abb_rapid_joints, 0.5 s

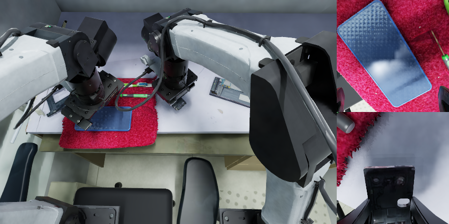R joints 34 120 93 -64 0 -8, 327 -10 59, -1 0 -100, 67 -74 -1, 38. L joints -15 89 64 -63 -9 -74, 272 184 101, 8 14 -99, 85 -52 -1, 92. Camera 55 -3 569, 41 2 -91, 2 -100 -1
T_ROB_R: MoveAbsJ [33.8,120.0,93.4,-64.3,-0.5,-8.4], vmax, fine, tool0;
T_ROB_R: g_MoveTo 38.0;
T_ROB_L: MoveAbsJ [-15.4,89.3,64.3,-62.7,-9.3,-73.7], vmax, fine, tool0;
T_ROB_L: g_MoveTo 92.3;

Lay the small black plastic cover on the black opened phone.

T_ROB_R: MoveAbsJ [16.8,117.4,89.3,-62.9,-0.6,14.0], vmax, fine, tool0;
T_ROB_R: g_MoveTo 27.4;
